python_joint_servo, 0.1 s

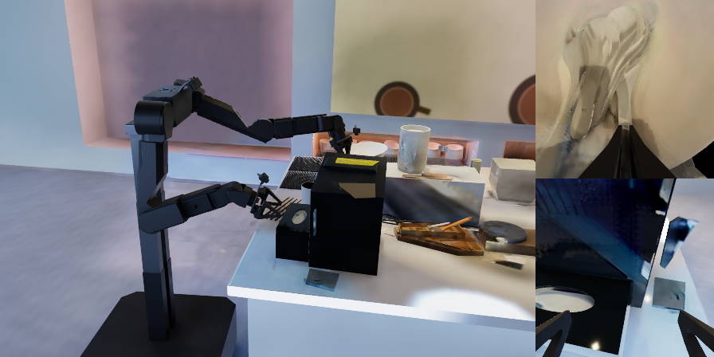R joints 2 5 -1 -113 -6 1 42, 442 -220 206, 93 3 -36, 3 -100 -1, 99. L joints 67 -3 12 29 2 20 -74, 704 275 253, 38 -5 -92, 44 -87 23, 7. Camera 579 -1764 887, -10 93 -34, 99 11 0
right.servo_j([0.040, 0.088, -0.021, -1.969, -0.108, 0.010, 0.730])
right.gripper.move(0.099)
left.servo_j([1.177, -0.049, 0.206, 0.512, 0.031, 0.341, -1.291])
left.gripper.move(0.007)

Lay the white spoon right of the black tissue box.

right.servo_j([0.044, 0.086, -0.019, -1.967, -0.105, 0.009, 0.725])
left.servo_j([1.183, -0.079, 0.216, 0.530, 0.076, 0.214, -1.374])
left.gripper.move(0.001)
